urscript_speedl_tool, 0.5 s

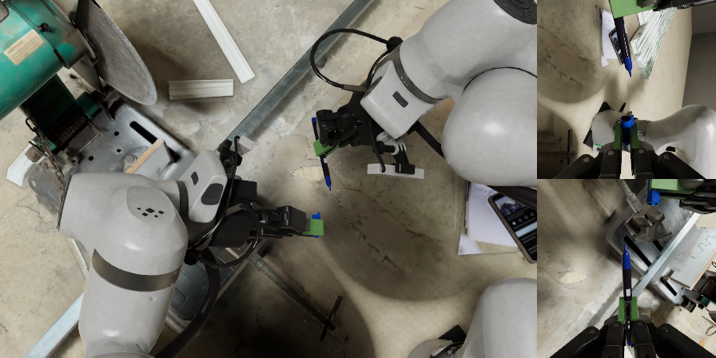R 87 714 325, -49 87 -9, -86 -50 -14, 7. L 64 718 195, 88 47 4, 48 -87 -9, 12. Camera 1000, 0 93 36, 100 0 0

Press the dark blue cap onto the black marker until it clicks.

speedl(in_tool([0.000, 0.000, 0.000, 0.00, 0.00, 0.00]), a=5) # right
rq_move(255) # right
speedl(in_tool([0.057, 0.017, 0.037, -0.30, 0.14, -0.17]), a=5) # left
rq_move(255) # left
